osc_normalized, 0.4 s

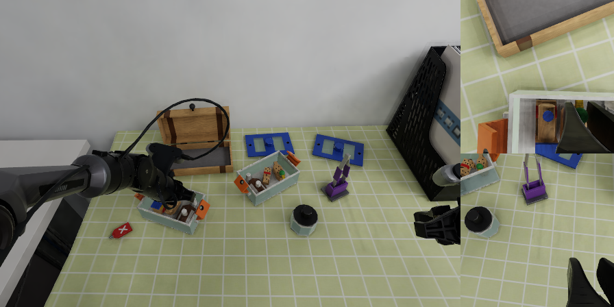R 225 -279 164, 57 5 -82, 9 -100 0, 21. L 364 194 38, 38 -13 -92, -33 -95 0, 14. Camera 13 42 567, 67 2 -74, 0 -100 -3

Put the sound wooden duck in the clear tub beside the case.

[0.000, 0.000, 0.000, 0.000, 0.000, 0.000, 0.58, -0.002, 0.003, -0.002, 0.000, 0.000, 0.000, 0.82]
